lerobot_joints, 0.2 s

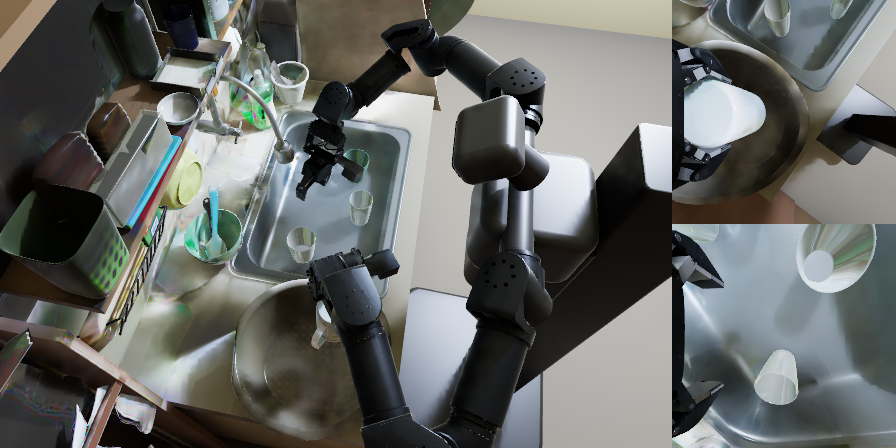R joints -77 -50 107 -84 24 -26 33, 483 -184 123, 18 37 -91, 34 84 41, 107. L joints -54 74 -55 -138 -9 6 -98, 319 238 322, 1 2 -100, -57 82 2, 77. Camera 237 624 1336, 11 -51 -85, -98 -21 0
{"right_j1.pos": -77.3, "right_j2.pos": -49.6, "right_j3.pos": 106.6, "right_j4.pos": -84.1, "right_j5.pos": 23.6, "right_j6.pos": -25.6, "right_j7.pos": 32.7, "right_grip.pos": 100, "left_j1.pos": -53.9, "left_j2.pos": 73.6, "left_j3.pos": -54.6, "left_j4.pos": -137.8, "left_j5.pos": -9.4, "left_j6.pos": 5.8, "left_j7.pos": -98.4, "left_grip.pos": 72}

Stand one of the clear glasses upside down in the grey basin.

{"right_j1.pos": -84.8, "right_j2.pos": -50.6, "right_j3.pos": 114.5, "right_j4.pos": -78.4, "right_j5.pos": 14.1, "right_j6.pos": -25.4, "right_j7.pos": 44.0, "right_grip.pos": 100, "left_j1.pos": -53.9, "left_j2.pos": 73.6, "left_j3.pos": -54.6, "left_j4.pos": -137.8, "left_j5.pos": -9.4, "left_j6.pos": 5.8, "left_j7.pos": -98.4, "left_grip.pos": 58}
